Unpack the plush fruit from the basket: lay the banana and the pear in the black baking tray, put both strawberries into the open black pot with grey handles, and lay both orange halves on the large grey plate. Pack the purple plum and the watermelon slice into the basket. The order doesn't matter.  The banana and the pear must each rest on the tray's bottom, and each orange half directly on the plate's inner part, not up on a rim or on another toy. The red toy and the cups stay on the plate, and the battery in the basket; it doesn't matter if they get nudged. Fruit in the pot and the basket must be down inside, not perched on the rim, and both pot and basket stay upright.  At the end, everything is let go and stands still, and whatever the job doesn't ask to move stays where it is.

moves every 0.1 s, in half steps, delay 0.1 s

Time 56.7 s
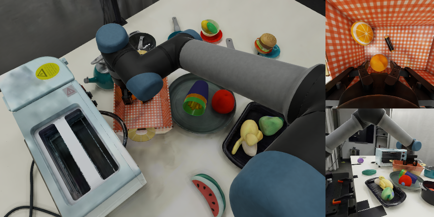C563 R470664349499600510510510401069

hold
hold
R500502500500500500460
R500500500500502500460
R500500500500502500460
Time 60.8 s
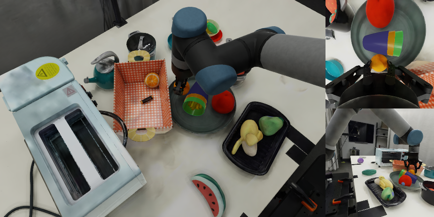C563 R518656349502600509469509405044

R501540498
R501540498
R501526498
R501518498
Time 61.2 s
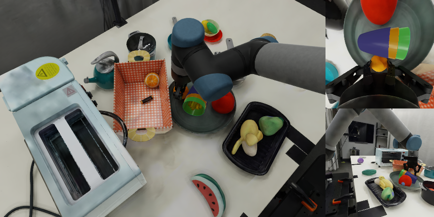C563 R517662350502600509469509405044

R501510498
R501510498
R501508498
R501508498
R501506498
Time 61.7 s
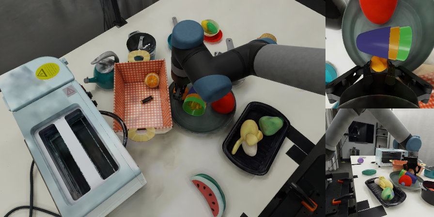C563 R518663349502600508469509405044

R500504500
hold
hold
hold
